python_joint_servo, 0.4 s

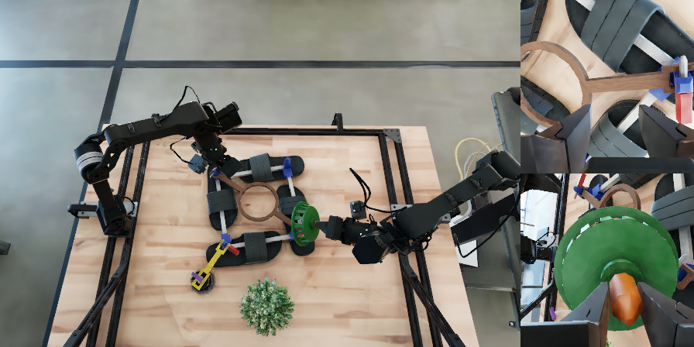R joints 30 67 45 -28 43 107, -43 -148 197, 36 75 -56, 11 -63 -77, 19. L joints 30 104 87 -67 15 164, 141 124 152, -18 -23 -96, 68 67 -29, 33. Camera -294 14 1054, 43 0 -90, 1 -100 0
right.servo_j([0.530, 1.175, 0.779, -0.490, 0.743, 1.870])
right.gripper.move(0.019)
left.servo_j([0.524, 1.813, 1.511, -1.168, 0.267, 2.868])
left.gripper.move(0.033)

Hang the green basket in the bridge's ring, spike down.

right.servo_j([0.572, 1.428, 0.484, 0.662, 0.982, 1.710])
right.gripper.move(0.000)
left.servo_j([0.388, 1.475, 1.025, -0.502, 0.536, 2.794])
left.gripper.move(0.034)
